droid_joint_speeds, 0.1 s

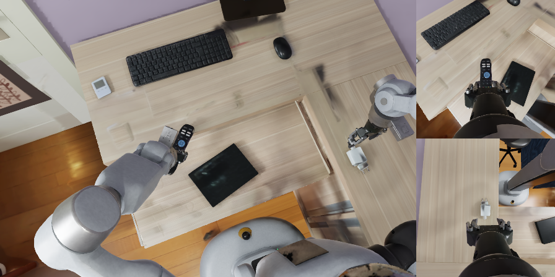R joints 80 41 -154 114 -36 45 -20, 281 -405 175, -17 -1 -98, -2 100 0, 73. L joints 128 61 -47 -103 -117 15 1, 486 166 126, 25 -24 -94, -70 -71 0, 48. Camera 196 171 1302, 24 -10 -97, -36 -93 1

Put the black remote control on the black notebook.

[0.00, 0.00, 0.00, 0.00, 0.00, 0.00, 0.00, 0.27, 0.05, 0.16, -0.07, -0.15, 0.25, -0.10, 0.02, 0.96]
